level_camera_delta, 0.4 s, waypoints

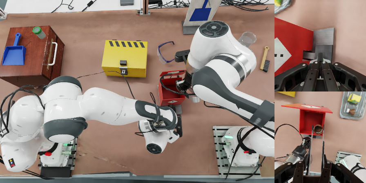R 200 702 240, 6 99 -12, 99 -4 16, 42. L 164 1012 208, 37 70 61, 12 62 -78, 0. Camera 1038, -4 95 32, 100 5 0

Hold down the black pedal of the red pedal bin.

R450547509497510504459 L497515500498499501501
